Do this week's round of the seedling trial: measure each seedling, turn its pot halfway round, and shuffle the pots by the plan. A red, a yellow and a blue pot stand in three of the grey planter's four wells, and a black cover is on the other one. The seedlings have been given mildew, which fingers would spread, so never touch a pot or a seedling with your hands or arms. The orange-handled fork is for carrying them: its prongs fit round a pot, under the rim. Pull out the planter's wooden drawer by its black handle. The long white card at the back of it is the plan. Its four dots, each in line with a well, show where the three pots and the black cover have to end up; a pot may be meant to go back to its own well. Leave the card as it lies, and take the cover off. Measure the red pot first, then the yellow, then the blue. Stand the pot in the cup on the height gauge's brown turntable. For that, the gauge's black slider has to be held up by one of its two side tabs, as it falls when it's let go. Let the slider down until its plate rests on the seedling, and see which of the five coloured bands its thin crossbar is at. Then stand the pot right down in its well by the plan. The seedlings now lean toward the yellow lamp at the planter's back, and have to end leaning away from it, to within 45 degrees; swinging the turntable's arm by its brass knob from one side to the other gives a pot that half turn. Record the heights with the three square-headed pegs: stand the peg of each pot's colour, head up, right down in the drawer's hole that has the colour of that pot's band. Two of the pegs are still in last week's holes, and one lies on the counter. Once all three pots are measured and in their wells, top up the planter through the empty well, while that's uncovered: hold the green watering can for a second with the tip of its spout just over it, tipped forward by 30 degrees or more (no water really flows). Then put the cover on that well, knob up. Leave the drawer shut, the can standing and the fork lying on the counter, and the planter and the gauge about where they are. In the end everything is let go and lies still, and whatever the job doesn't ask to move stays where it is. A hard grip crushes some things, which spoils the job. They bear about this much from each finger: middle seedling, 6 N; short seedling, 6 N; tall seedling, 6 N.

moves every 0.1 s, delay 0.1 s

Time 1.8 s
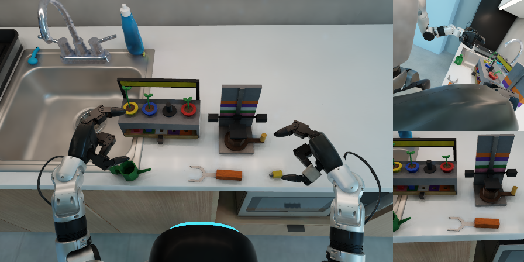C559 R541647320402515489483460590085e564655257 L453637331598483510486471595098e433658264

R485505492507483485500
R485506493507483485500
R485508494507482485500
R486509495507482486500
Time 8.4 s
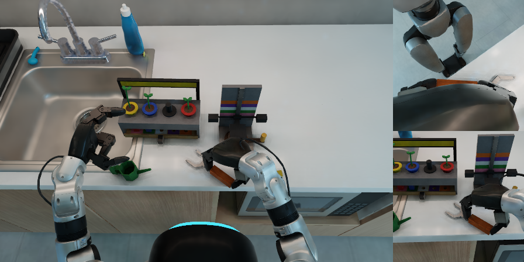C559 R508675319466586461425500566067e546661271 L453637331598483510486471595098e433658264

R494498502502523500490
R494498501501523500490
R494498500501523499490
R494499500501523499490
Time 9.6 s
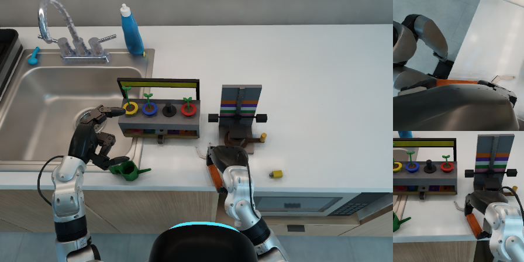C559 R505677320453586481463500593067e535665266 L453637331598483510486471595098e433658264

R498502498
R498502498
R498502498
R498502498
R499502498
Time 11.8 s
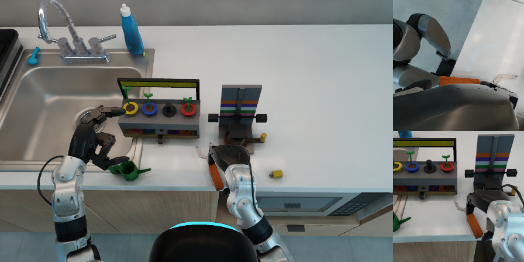C559 R507674320456587479460502591080e538664268 L453637331598483510486471595098e433658264

R499483501505479500500
R497484501505477500500
R496485502506477501460
R496485502505477501460
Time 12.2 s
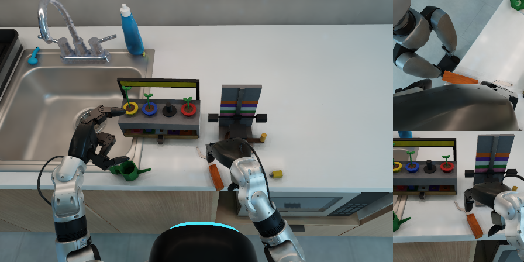C559 R507671320464588471437500578075e543661271 L453637331598483510486471595098e433658264

R497487502505477501462
R497487502505477501478
R497489501505477501489
R497489501505477501500
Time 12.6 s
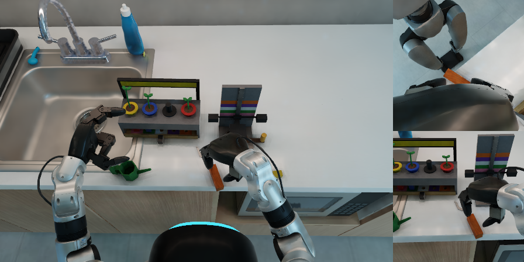C559 R507669319474590464419500558038e547658274 L453637331598483510486471595098e433658264

R497491502505477501500
R497492502505477502500
R497494501505477502500
R497495500505476502500
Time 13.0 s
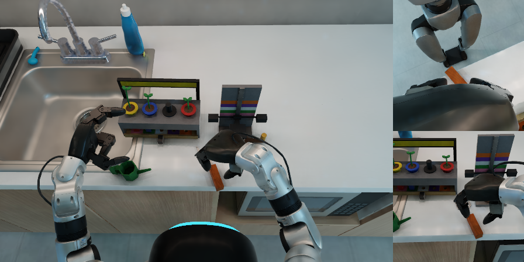C559 R506669319485591462406499534038e550654278 L453637331598483510486471595098e433658264

R497496501505476502500
R497497501504477501500
R496499501504477502500
R496500501504477502500
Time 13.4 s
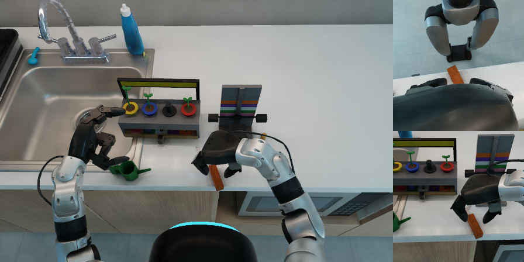C559 R506670319497592462400500507038e550649283 L453637331598483510486471595098e433658264

R497501501504477502500
R497501501504477502500
R498498501503485502500
R499500501503485501500
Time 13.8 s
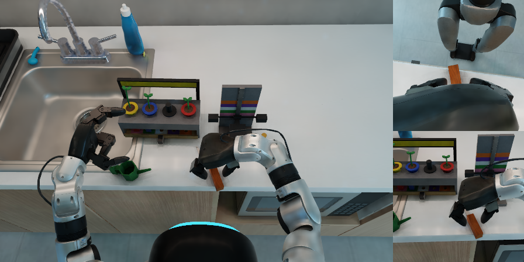C559 R506672319507593465402501482038e546644288 L453637331598483510486471595098e433658264

R497499502504483502500
R497497503504486501500
R500497501502493501500
R499495502501498502500
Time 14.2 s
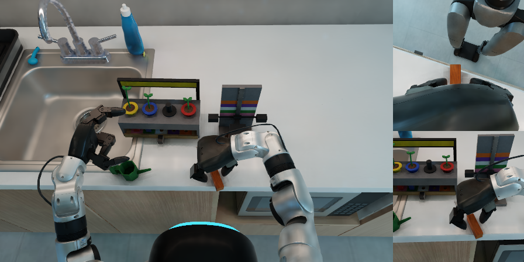C559 R506674318514594468405503468037e543640291 L453637331598483510486471595098e433658264

R497492503502499503500
R497492504502500503500
R496491504503500503500
R496492504502500503500
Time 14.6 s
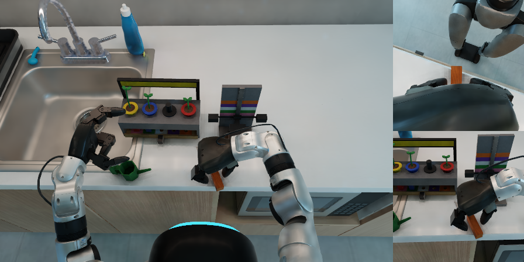C559 R505674318513594469406502467037e543640291 L453637331598483510486471595098e433658264

R497494503501500503500
R498497502
R500500500
hold
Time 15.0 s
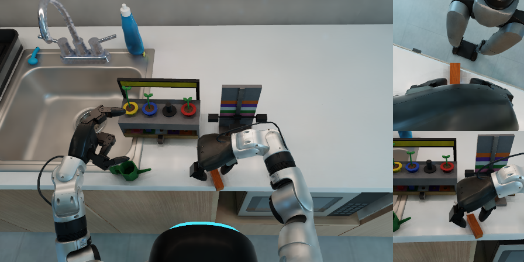C559 R505672319511595469406500467037e543639291 L453637331598483510486471595098e433658264

hold
R502505503 L502504503505502506500
R504509506501501499500 L504508507509503513500
R505514507 L505511510513504517500
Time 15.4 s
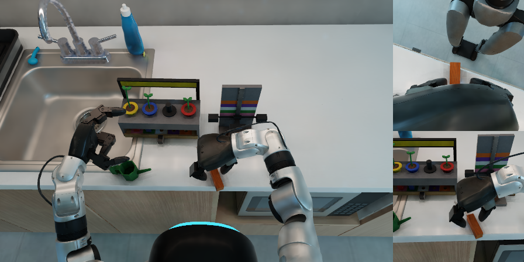C559 R505673320510595470406500467037e542638292 L454638332599488507489466593098e434658265

R504516506 L505511511514505519500
R503514503 L505511510515505519460
R504512502 L506511510514506519460
R503507500 L506511510515506519460
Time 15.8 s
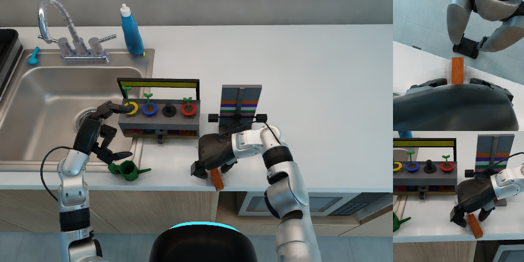C559 R505677322510595470405500468037e540636293 L456642335600508502503450587075e434657268

R502504500 L506511510514505519460
R501502500499500499472 L505511510514505519467
R501502500499500499472 L505511510514505518479
R502503499499500499480 L505510509515505518490
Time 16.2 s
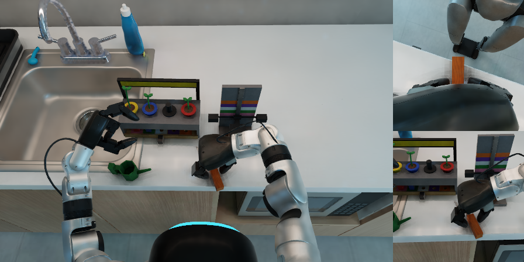C559 R505677322511595470405500468019e539635294 L458646339595532499522438576032e435654273

R502502499500500499493 L505511508515505518500
R502502499500500499493 L505511508515506519500
R502502499499500499493 L505511507514506519500
R500494498499504500490 L506511506514506519500
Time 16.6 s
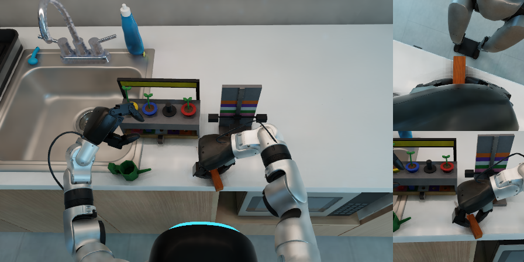C559 R505678322511595471406501467019e540636293 L460650342587550500538434564031e435651277

R500486496499506500490 L506511505514506518500
R495481493500513502490e527526482 L506510505514506518500
R491479492501518503490e528526478 L505511505514505518500
R487480491502521504490 L505511504514505518500
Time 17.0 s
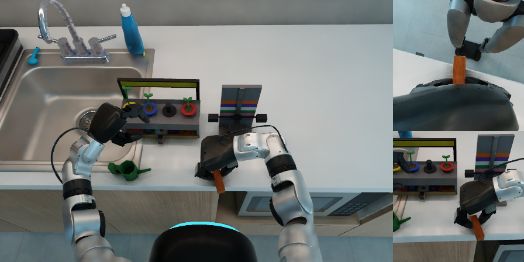C559 R507675320510594468402503480019e545643288 L461654343574567505556434551031e436647281

R486483490501521503490 L505510504514506518500
R491484495502523503490 L506509503514506518500
R494485497502524503490 L506509503514505518500
R498488499503524502490 L506509502514505518500
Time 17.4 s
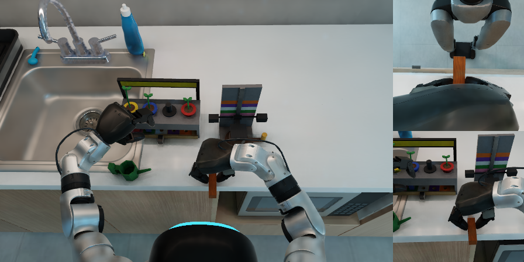C559 R503673316500594465400502505019e550651281 L463659344559580512572441536031e435645283

R501490500503524501490 L505508503515505518500
R501492500503524501490 L504509502515505518500
R502493501503524501490 L504509501515505518500
R504494501503525501490 L505508501515505517500
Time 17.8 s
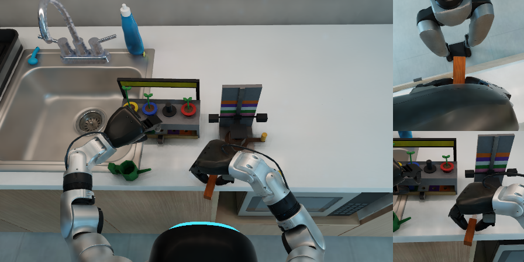C559 R504671314490594467406502535019e550657274 L465664344540589523587455521031e435646282

R505495502503525501490 L505506501515505517500
R506496502502525501490 L505506501515504517500
R506497503502524500490 L505506501516504518500
R508498504502524500490 L505506502516505517500
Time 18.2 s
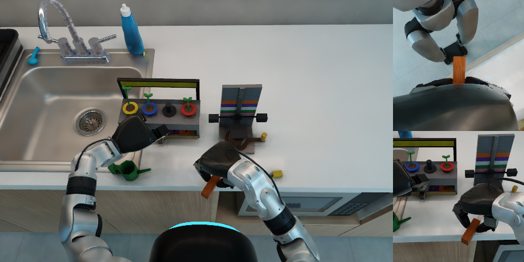C559 R505671314482594471418502557019e547660271 L466668343525591534595470511031e434647280

R508499504502524500490 L505505502516505517500
R510501505502524500490 L505507502516505517500
R511502506502524500490 L505507502516505517500
R514503508502524499490 L505509505514504515500
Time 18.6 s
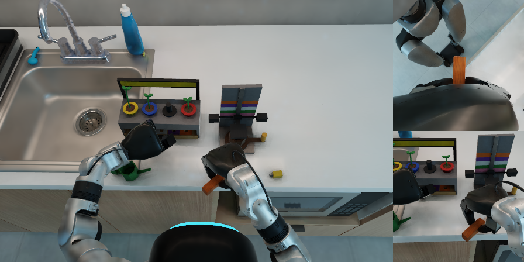C559 R508672316475594477436502577019e544663268 L468672343509587548599489500031e434649278

R514504510502524499490 L504511508512503513500
R511503507502517499490 L503508507508502508500e500495504
R509505506502514499490 L500507508505500504500e500492506
R508505505502512499490 L500505508
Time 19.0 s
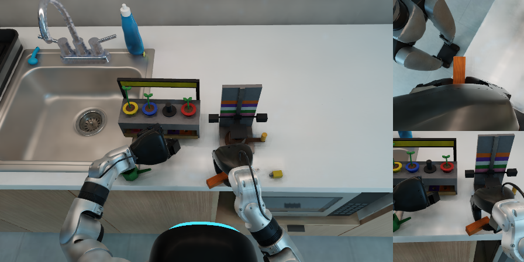C559 R512673318471594483454502589019e541664267 L468677345500583556600503496031e434649279

R508506505502512500490 L502505509501499497500
R506504504502509500490 L501502508
R503504502501505500490 L500498506
R501505501 L500496504e498492504
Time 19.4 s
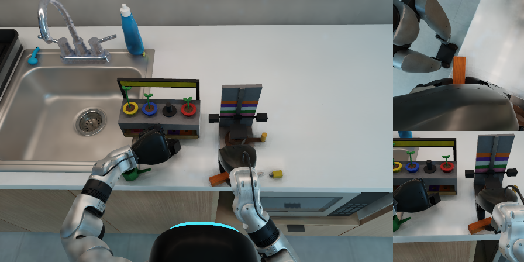C559 R513676320470594486463502593019e540665266 L469679346501583556600501497031e435648280

R501507500 L500495504e497491504
R500507500 L501496503
R499503500 L502496503
R498502499 L499496503
